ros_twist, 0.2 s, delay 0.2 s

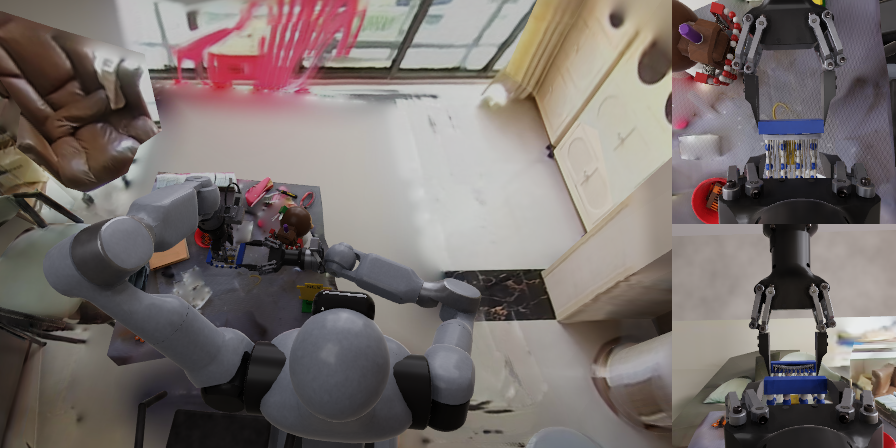R 377 309 240, 0 100 0, 100 0 -1, 71. L 376 350 245, 0 -2 -100, -100 1 0, 61. Camera -130 -1 1291, 52 3 -86, 8 -100 1

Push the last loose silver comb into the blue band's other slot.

right_twist: {linear: {x: 0.000, y: 0.000, z: 0.000}, angular: {x: 0.00, y: 0.00, z: 0.00}}
right_gripper: {position: 0.055}
left_twist: {linear: {x: 0.000, y: -0.023, z: 0.003}, angular: {x: 0.00, y: 0.00, z: 0.00}}
left_gripper: {position: 0.048}
